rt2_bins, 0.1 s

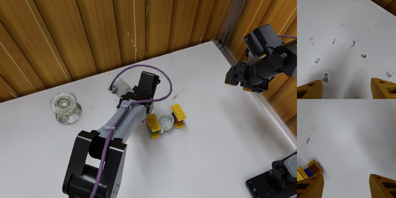R 300 -285 193, 34 3 -94, -54 -81 -22, 49. L 439 59 80, 65 11 -75, 45 -86 26, 49. Camera 5 145 803, 49 -19 -85, -36 -93 0

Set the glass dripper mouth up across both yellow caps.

0 128 128 128 128 128 128 120 131 137 129 119 109 145 118
